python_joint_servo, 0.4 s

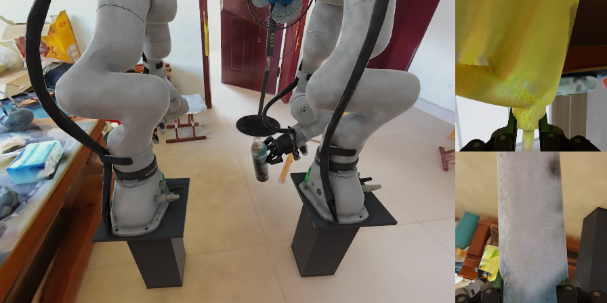R joints -12 30 15 -158 107 135 -32, 259 -128 267, 10 76 -64, -95 -12 -29, 48. L joints -6 40 2 -125 55 94 15, 341 501 366, -48 86 -18, -87 -49 0, 25. Camera -524 66 847, 82 -5 -57, -6 -100 0
right.servo_j([-0.202, 0.525, 0.255, -2.759, 1.872, 2.360, -0.556])
right.gripper.move(0.048)
left.servo_j([-0.106, 0.696, 0.042, -2.182, 0.954, 1.633, 0.267])
left.gripper.move(0.025)

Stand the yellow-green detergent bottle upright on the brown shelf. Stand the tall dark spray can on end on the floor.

right.servo_j([-0.064, 0.648, 0.314, -2.642, 2.079, 2.426, -0.744])
right.gripper.move(0.008)
left.servo_j([-0.095, 0.858, 0.058, -2.130, 0.956, 1.694, 0.155])
left.gripper.move(0.000)
